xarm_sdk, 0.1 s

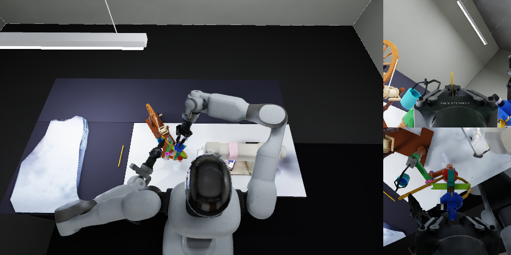R 339 123 350, -38 30 -88, -58 -82 -4, 19. L 399 219 283, 89 -45 10, -39 -62 68, 3. Camera -170 42 1427, 50 1 -87, 1 -100 0
right.set_servo_cartesian([339.0, 123.3, 350.2, -177.7, 28.7, -34.0])
right.set_gripper_position(158)
left.set_servo_cartesian([399.0, 219.5, 283.4, 81.4, -46.6, 69.4])
left.set_gripper_position(26)

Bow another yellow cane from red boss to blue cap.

right.set_servo_cartesian([338.9, 123.3, 350.2, -177.7, 28.8, -34.1])
right.set_gripper_position(0)
left.set_servo_cartesian([394.8, 214.6, 278.9, 80.4, -49.9, 70.0])
left.set_gripper_position(0)
